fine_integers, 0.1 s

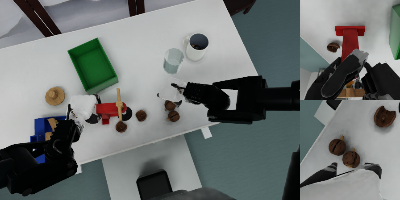R 368 -145 57, -23 -4 -97, 74 65 -20, 57, tips -18 129 189, -12 192 187, -25 143 149, -46 147 143, -68 151 138. L 396 114 97, -8 -49 -87, 98 -18 1, 36, tips 44 115 189, 44 188 193, 49 130 148, 69 135 140, 89 138 129. Camera 191 -17 810, 26 -7 -96, -26 -96 0
36827,-14523,5706,-12300,-26701,2008,5740,-1826,12854,18900,-1219,19181,18725,-2493,14252,14899,-4631,14743,14332,-6771,15076,13821,39640,11435,9683,21119,17604,-5479,3618,4404,11465,18936,4387,18785,19331,4928,13038,14838,6933,13456,14024,8935,13792,12938

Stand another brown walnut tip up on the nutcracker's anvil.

36642,-14560,4099,-12322,-26744,1967,6308,-1825,12871,18895,-1221,19165,18729,-2493,14252,14899,-4631,14743,14332,-6771,15076,13820,39641,11436,9686,21110,17621,-5488,1743,4391,11414,18940,4388,18780,19332,4928,13038,14838,6933,13456,14024,8935,13792,12938
